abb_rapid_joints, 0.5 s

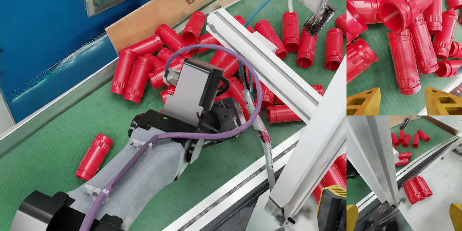R joints -19 51 65 -49 -16 -10, 267 -212 311, 84 -1 -54, -2 -100 -1, 93. L joints -22 118 83 -14 8 -41, 487 -55 88, 55 -38 -74, 12 -85 52, 43. Camera 76 4 777, 52 3 -85, 5 -100 0
T_ROB_R: MoveAbsJ [-19.2,50.6,64.8,-48.6,-15.7,-9.6], vmax, fine, tool0;
T_ROB_R: g_MoveTo 93.0;
T_ROB_L: MoveAbsJ [-21.9,117.7,83.0,-14.3,8.3,-41.3], vmax, fine, tool0;
T_ROB_L: g_MoveTo 42.6;

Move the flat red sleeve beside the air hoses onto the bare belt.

T_ROB_L: MoveAbsJ [-22.2,118.3,83.3,-13.1,7.8,-41.6], vmax, fine, tool0;
T_ROB_L: g_MoveTo 42.2;
